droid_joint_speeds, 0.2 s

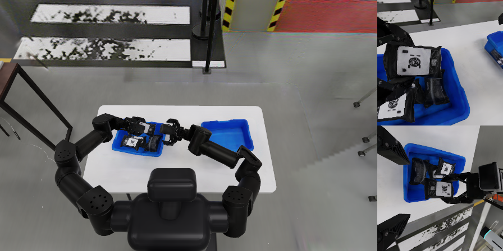R joints -52 -28 64 -108 -13 52 24, 520 67 215, 44 57 -69, 89 -20 40, 104. L joints -72 51 -90 -76 3 -3 -40, 585 211 149, 36 -40 -84, -83 27 -48, 64. Camera -122 -49 1411, 50 -2 -87, 0 -100 2

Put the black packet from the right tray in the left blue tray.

[0.00, 0.00, 0.00, 0.00, 0.00, 0.00, 0.00, 0.00, 0.06, -0.17, -0.11, 0.38, -0.35, -0.10, 0.29, 0.77]
